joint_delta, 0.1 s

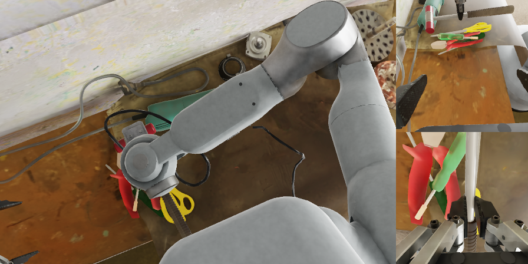R joints 6 75 -77 105 148 3 76, 278 56 88, 3 -1 -100, 11 -99 1, 13. L joints 122 1 -49 -91 -45 -32 62, 266 321 191, 0 -78 -63, -100 0 0, 100. Camera 96 29 1292, 19 -8 -98, -39 -92 0

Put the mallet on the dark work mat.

R522496523529519506521487
